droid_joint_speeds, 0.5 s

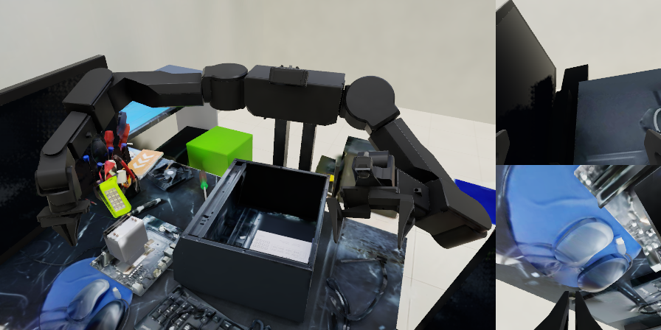R joints -87 69 103 -78 96 -24 -55, 584 -440 149, 27 16 -95, -56 83 -2, 4. L joints 39 -43 -38 136 11 36 -81, 539 217 333, 96 -2 -28, -10 -95 -29, 99. Torso joints 40. Base. Camera 959 139 744, -78 -26 -56, -31 95 0

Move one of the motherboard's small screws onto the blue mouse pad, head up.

[0.21, -0.21, 0.05, 0.51, 0.05, -0.26, 0.31, 1.00, 0.00, 0.00, 0.00, 0.00, 0.00, 0.00, 0.00, 0.01, 0.000, 0.000, 0.000, 0.000]
